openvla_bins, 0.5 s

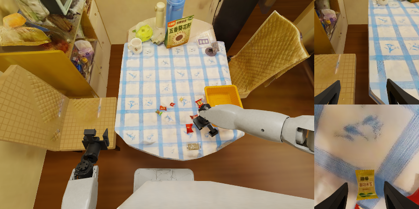R 273 125 965, 11 43 90, -86 49 -13, 46. L -285 134 782, 0 -63 78, 100 0 0, 61. Base. Head 0 66. Camera 959, 0 -40 -92

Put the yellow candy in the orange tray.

128 132 134 127 128 129 48 128 128 128 128 128 128 173 128 128 128 128 128
